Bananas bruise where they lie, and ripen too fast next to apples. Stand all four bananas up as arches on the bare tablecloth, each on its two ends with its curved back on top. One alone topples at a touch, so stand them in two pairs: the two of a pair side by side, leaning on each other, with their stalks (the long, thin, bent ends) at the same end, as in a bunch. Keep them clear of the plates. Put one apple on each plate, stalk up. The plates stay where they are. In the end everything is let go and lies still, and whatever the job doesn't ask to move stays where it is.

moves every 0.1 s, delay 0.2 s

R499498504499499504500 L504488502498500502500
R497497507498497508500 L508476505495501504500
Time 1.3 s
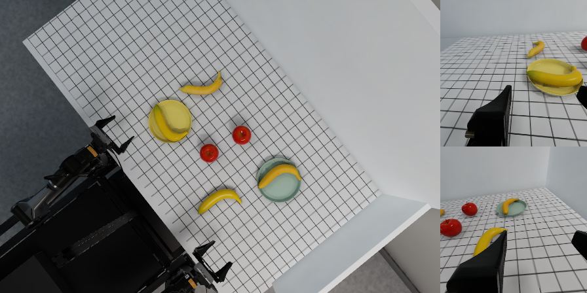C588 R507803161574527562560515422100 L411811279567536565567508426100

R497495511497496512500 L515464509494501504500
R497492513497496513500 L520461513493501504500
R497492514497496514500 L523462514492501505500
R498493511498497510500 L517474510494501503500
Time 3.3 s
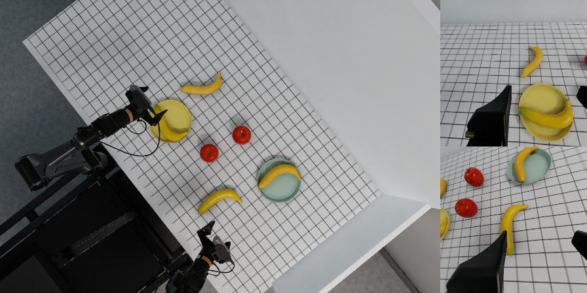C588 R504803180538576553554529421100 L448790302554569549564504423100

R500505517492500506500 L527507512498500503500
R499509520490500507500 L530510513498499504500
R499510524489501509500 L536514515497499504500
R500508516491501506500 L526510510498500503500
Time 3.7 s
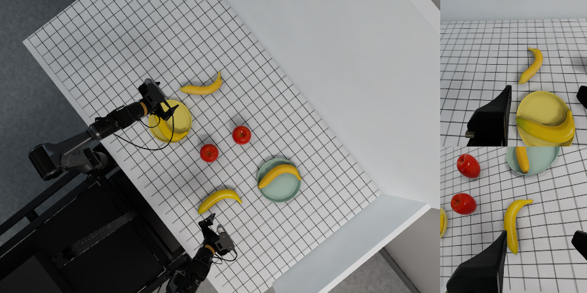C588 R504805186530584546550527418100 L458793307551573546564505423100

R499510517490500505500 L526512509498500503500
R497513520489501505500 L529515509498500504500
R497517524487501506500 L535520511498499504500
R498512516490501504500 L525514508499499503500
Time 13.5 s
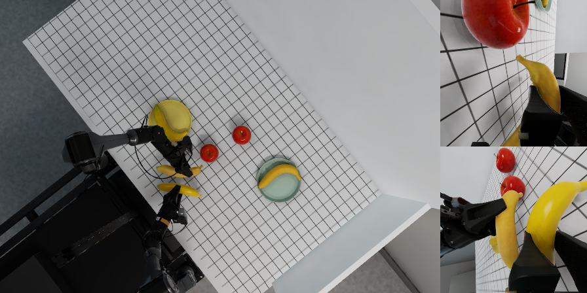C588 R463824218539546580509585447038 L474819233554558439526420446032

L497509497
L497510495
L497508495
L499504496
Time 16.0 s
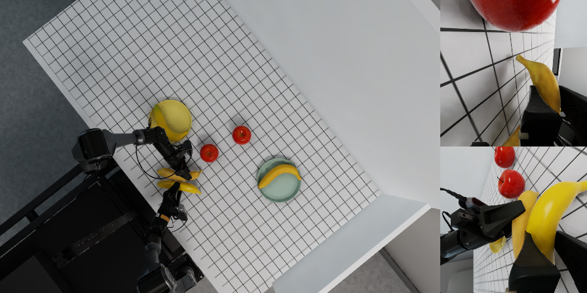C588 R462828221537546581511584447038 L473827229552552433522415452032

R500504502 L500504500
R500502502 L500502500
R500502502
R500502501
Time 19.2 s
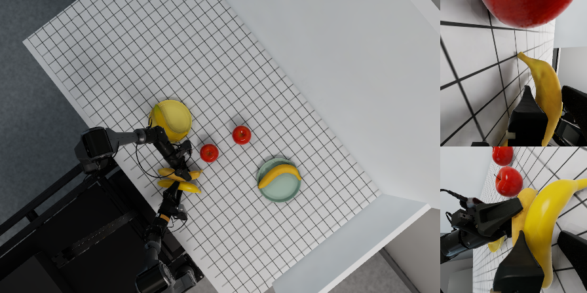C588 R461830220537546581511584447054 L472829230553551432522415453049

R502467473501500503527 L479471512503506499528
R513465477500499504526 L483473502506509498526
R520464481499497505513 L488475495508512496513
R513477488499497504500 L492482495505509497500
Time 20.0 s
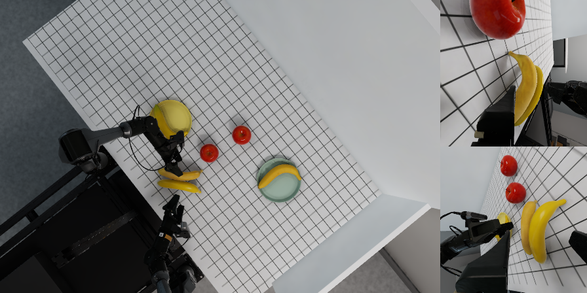C588 R465812207531548582508585448095 L465816238548557433512421441093

R493483509503493502500 L483495498514515497500
R495489507503497502500 L482497502517516497500
R496490506503498502500 L481499504518517498500
R496490505503499502500 L481500507518516498500
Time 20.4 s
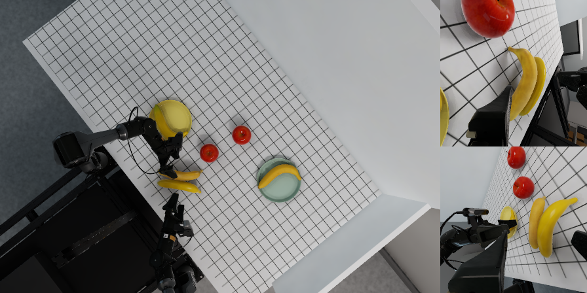C588 R465807209522548585510585449098 L461815239541566436500430428099

R496490505503499502500 L482501509518516498500
R496490505503499502500 L483502511519516498500
R497492504502499502500 L484502513519517497500
R496484513503495500500 L486502513517515498500
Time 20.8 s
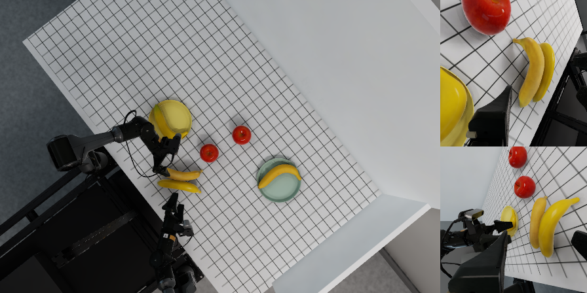C588 R464806210521548585510586450098 L455815242532577445486447417099

R494476522504491499500 L489501513515513498500
R492470529504487497500 L491501512514512498500
R493478521503489496500 L494500508509508498500
R497484524501489494500 L495499508509508498500
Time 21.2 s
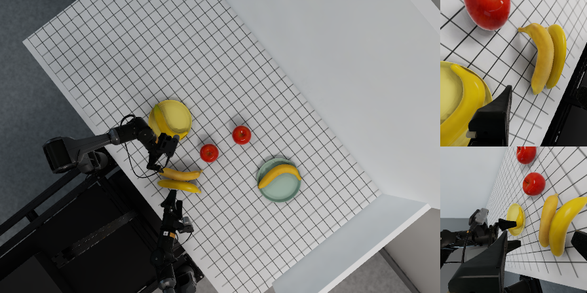C588 R463800215516545588511588454098 L450817246525586455472462412099

R501488530499489492500 L496499510510509498500
R502487538498488491500 L495499513513511498500
R500494527497491493500 L497499509509508498500
R507503526494491493500 L497499510510508498500
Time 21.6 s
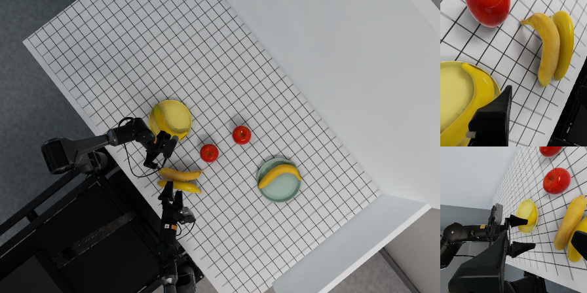C588 R462793224507541591521588458098 L448817250521590462463472411099

R514509529492491491500 L496498512511509498500
R519511534491490490500 L496498515513510498500
R524515532489491489500 L496498516513511498500
R528519527488491489500 L497498517513511498500
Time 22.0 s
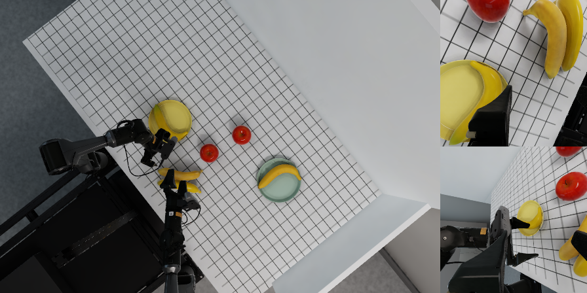C588 R466791235502545589532584457098 L446817253518594470455481413099

R531522524487492490500 L497497517514511498500
R521517515491495494500 L499497511510507498500
R523518511491497495500 L500497512510507498500
R529520510490498494500 L500497514511508499500
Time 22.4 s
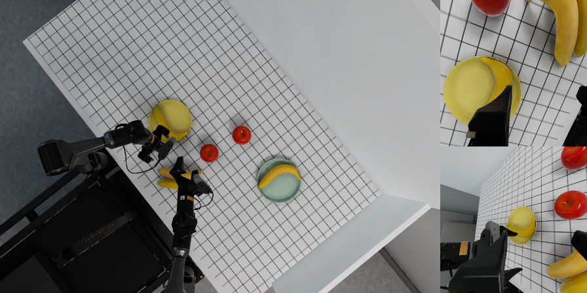C588 R475796244499555583546574451098 L444817259515597481446492416099

R536522512487497492500 L499497516512510499500
R527518508490498494500 L500497512509508499500
R527519504490499495500 L501497512510508499500
R531520503489500495500 L502497514511509499500
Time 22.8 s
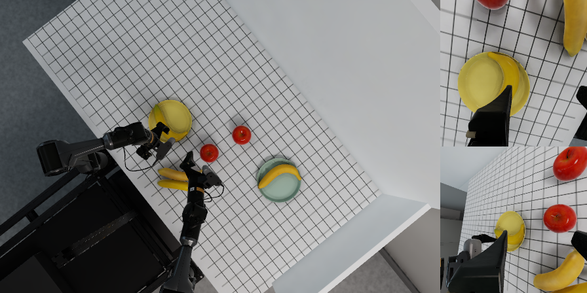C588 R484800248501564577553565446098 L443817263513599491439500421099

R538522503488500494500 L502497516513510499500
R529518501491500496500 L502497512509508499500
R529518499490501496500 L502497512509508500500
R532519498489501495500 L502498513510509500500
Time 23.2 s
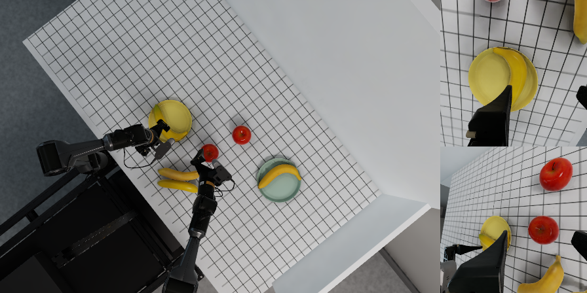C588 R495805249504571570558555440098 L442817268511599500432508427099

R539521497488501494500 L503499515512510501500
R529518497491501496500 L503500511510508500500
R529517496491502496500 L503503510509508502500
R532518495490503495500 L503507510509508503500
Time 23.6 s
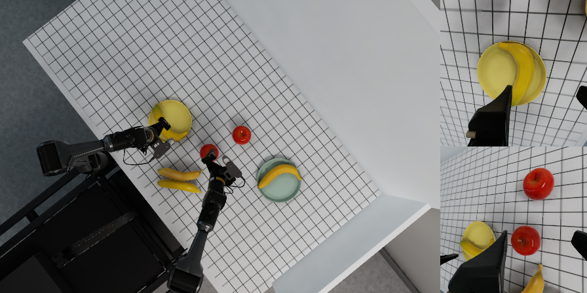C588 R505810248509578562561544434098 L442817272510599510426514434099

R539519493488503494500 L502510511510510505500
R529516493491503496500 L501509508508508503500
R529515492491503496500 L500512505506506504500
R532515491491504496500 L500515502504505504500
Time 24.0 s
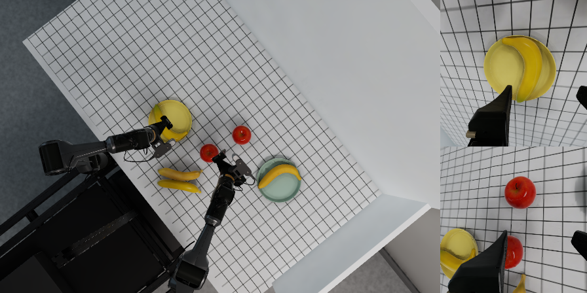C588 R515814247515583554562535430098 L443817275509598518421518442099

R539517490489505495500 L500517501504505505500
R530514491491504496500 L499514500503504504500
R530514490491505496500 L499509499502502503500
R532513488491505495500 L498506499
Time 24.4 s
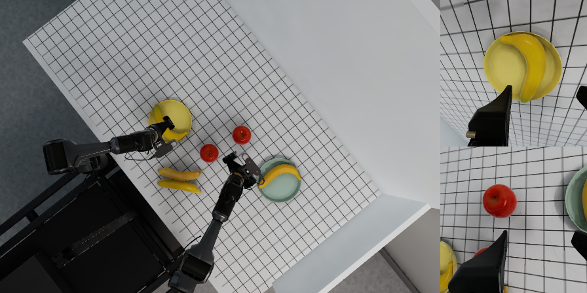C588 R527818244522587544562522425098 L443821277506597524416518449099

R539514487490506494500 L498505498
R529512489492505495500 L498505498
R528511488492505495500 L498505498
R527510488492505495500 L498504499
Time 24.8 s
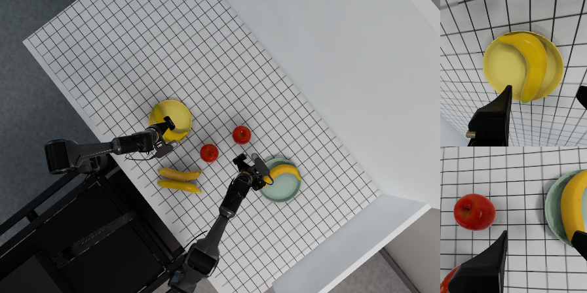C588 R538821241530589534560510420098 L443822277505597525415517450099

R528510488492506495500 L499503499
R526509489493506496500
R519508491495504497500
R515507493496503497500
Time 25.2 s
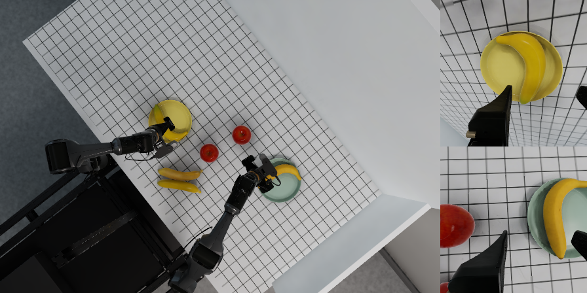C588 R547823237538589525557499418098 L443823277504597525415517450099

R512507494496503498500
R511506495497503498500
R510506494497503499500
R509506495497503499500
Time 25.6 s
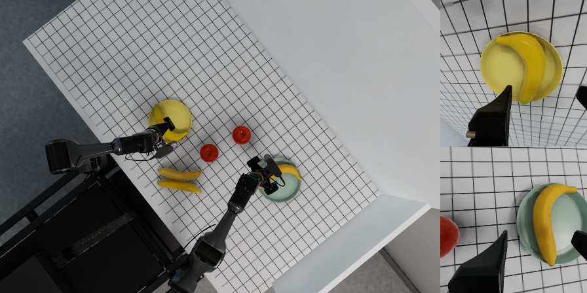C588 R552824235542589520554493416098 L443823277504597525415517450099

R509506495497503499500
R509506495498503499500
R506506496498503499500
R504506497
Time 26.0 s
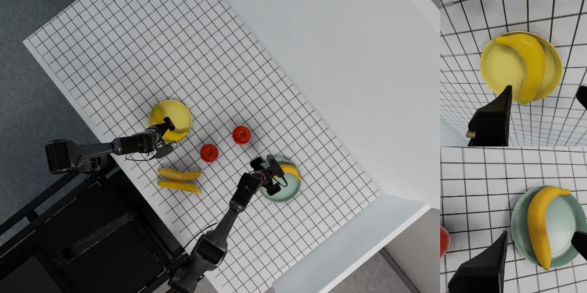C588 R555824234544588517553490416098 L443823277504597525415517450099

R502505498
R500505499
R500505499
R500505499
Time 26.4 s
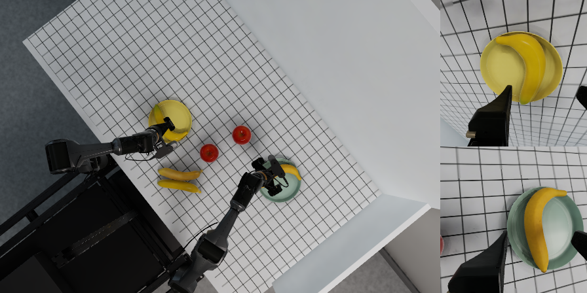C588 R556824233545588515551488415098 L443823277504597525415517450099

R500504500
R500503500
hold
hold
hold
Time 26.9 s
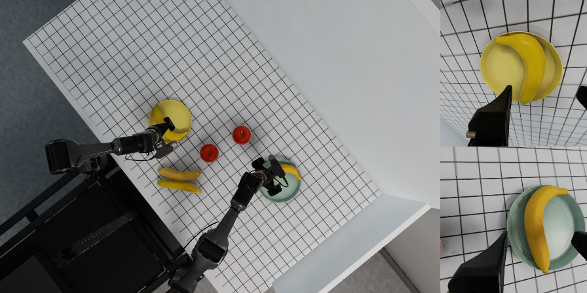C588 R556825233545588515551488415098 L443823277504597525415517450099

R507510501501500500460
R513519503501500500460
R518526505502500500475
R519529507502499500494
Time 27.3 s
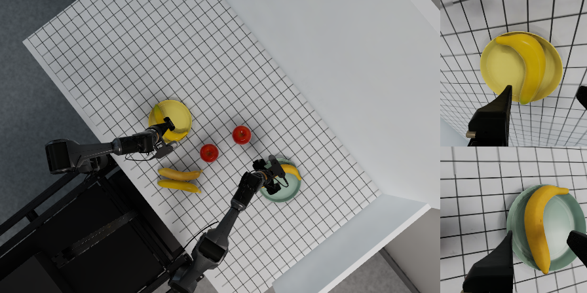C588 R557827233545588514550488414075 L443823277504597525415517450099

R515523508502499499486
R511516508502499499486
R505507507502499499489
R503501505502498499495
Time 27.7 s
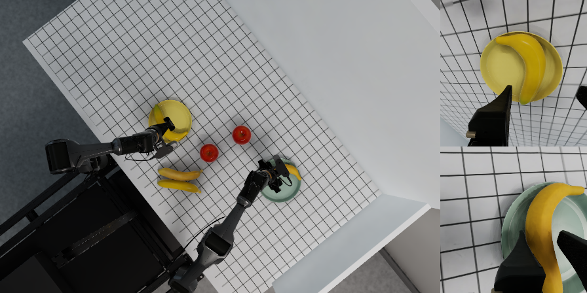C588 R562837233545588514549488414050 L443823277504597525415517450099

R502498504
R502497504
R502498503
R501498503
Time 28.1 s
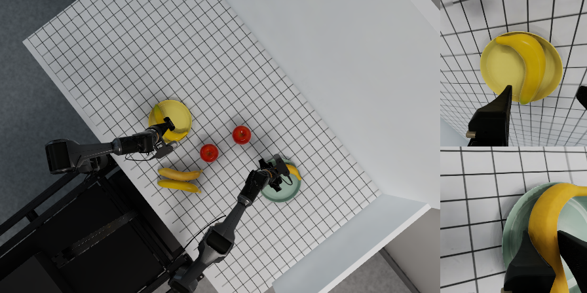C588 R563838234545588514550489414043 L443823277504597525415517450099

R501498503501499500478
R500498502500499500478
R500499501500500500484
R499500500500500500485
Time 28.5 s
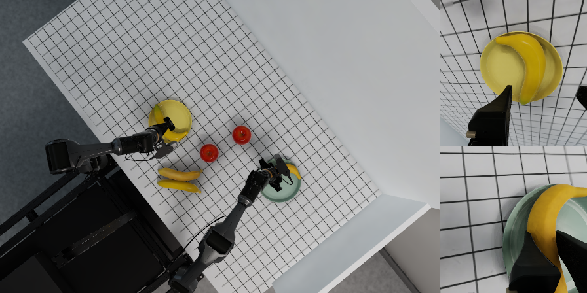C588 R563838235545588515550489414037 L443823277504597525415517450099

R499501500500500500486
R499489499
R499477499
R489466490500498501490
R479456481501497501490
R471464474502495501490
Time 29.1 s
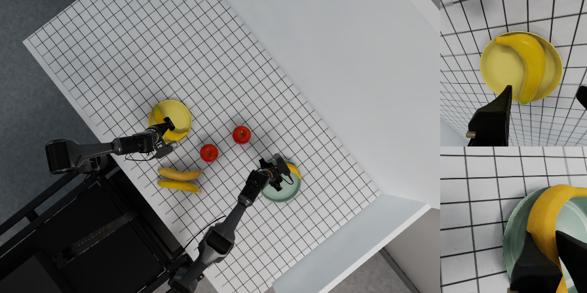C588 R563835235545588516551489415036 L443823277504597525415517450099

R468478471502494501490
R468489472502493501490
R467494473502493501490
R467494473502493500490
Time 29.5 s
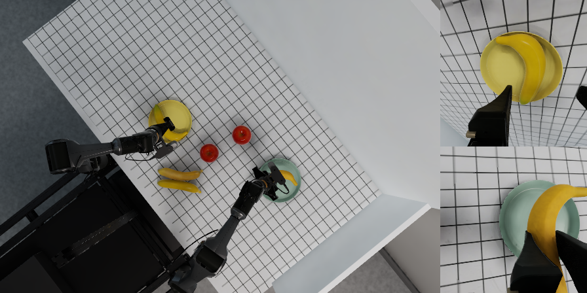C588 R555824227543588519555491417036 L443823277504597525415517450099

R467494474503493500490
R466495474503492500490
R465496474502492501490
R465498474502492501490
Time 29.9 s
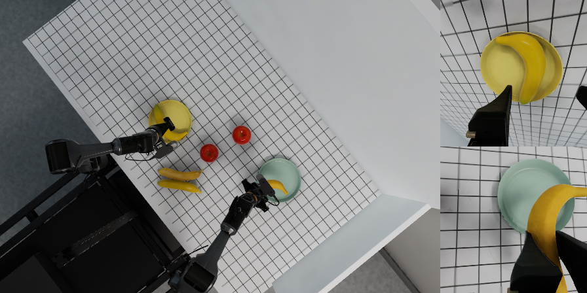C588 R544823216540589523561493421036 L443823277504597525415517450099

R465500474502492501490
R464501474503492501490
R464502475503492501490
R464503474503492501490
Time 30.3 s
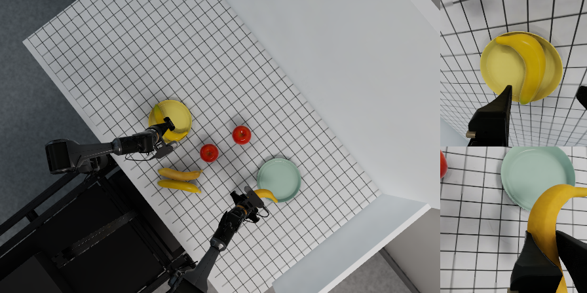C588 R534822207537589528567495426036 L443823277504597525415517450099

R464505474502492500490
R465506474502492500490
R465508474502493501490
R465509474502493501490
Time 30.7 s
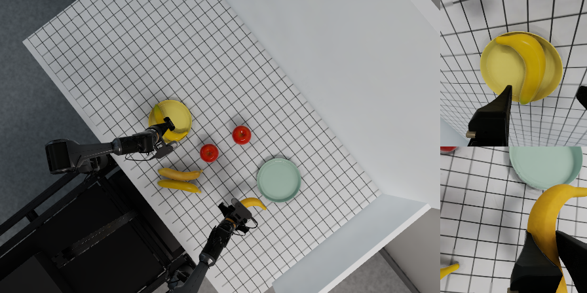C588 R522823197533588533573498432036 L443823277504597525415517450099

R465510474503493501490
R466512474503492501490
R466513474502492501490
R468512476502493501490
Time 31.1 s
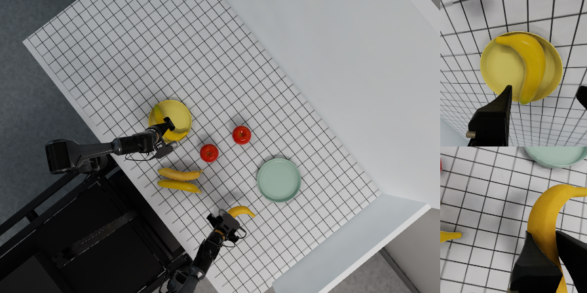C588 R512826188530588537578500437036 L443823277504597525415517450099

R477509483502495501490
R483511488502496500490
R486513491501497500490
R487514492501497500490
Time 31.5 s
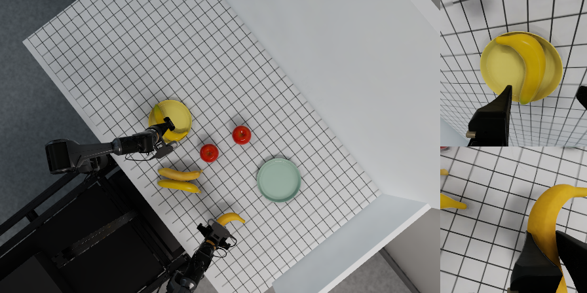C588 R503829180526588540582502442036 L443823277504597525415517450099

R489513493
R491510494
R494509496
R496510497
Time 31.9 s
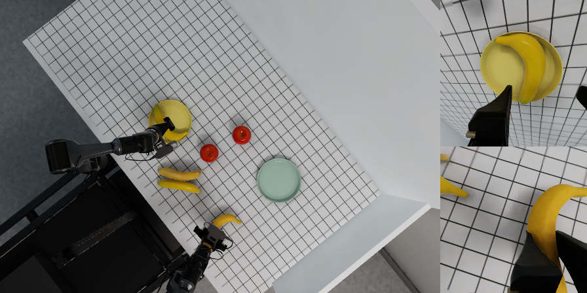C588 R499833178525588541583502444036 L443823277504597525415517450099

R497511498
R496513498
R496513498
R496510498
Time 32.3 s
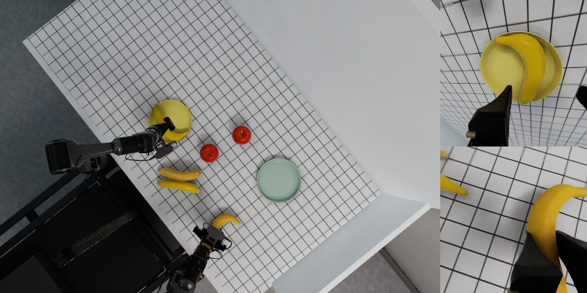C588 R499835178526587543583502445036 L443823277504597525415517450099

R496507497
R496505497
R496505497
R495505497
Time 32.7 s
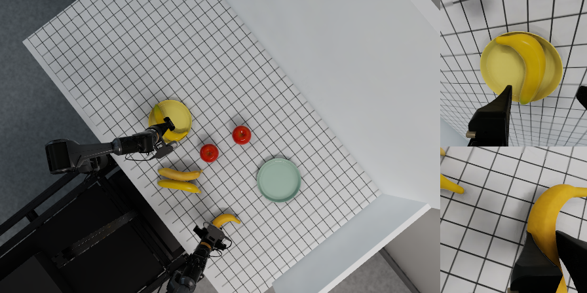C588 R499837178526586543583502445036 L443823277504597525415517450099

R495505497
R497504497
R498503498
R499501499
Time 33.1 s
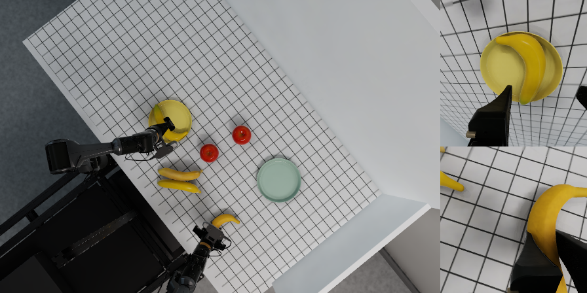C588 R498838177526587542583502445036 L443823277504597525415517450099

hold
hold
hold
R500500500500500500520
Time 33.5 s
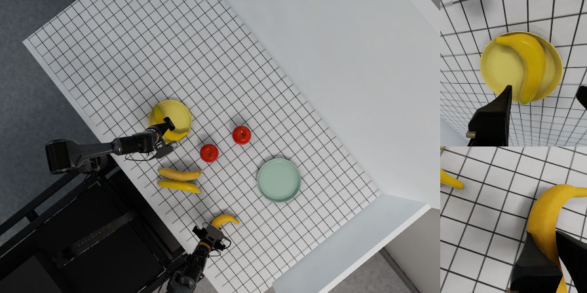C588 R498838177525587542583502445036 L443823277504597525415517450099

R500500500500500500520
R498488496499501500518
R496476491499503500506
R497472495495509500500
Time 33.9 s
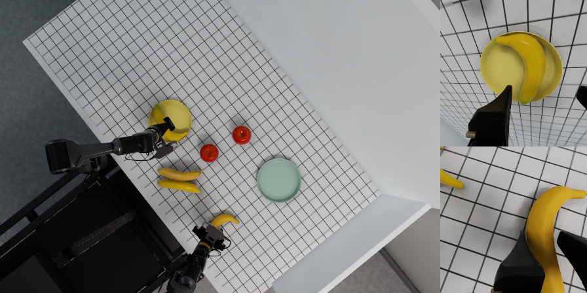C588 R498838177525587542583502445055 L443823277504597525415517450099

R500474503493516501500
R506479509492522500500
R509483511491524499500
R509488511489524499527
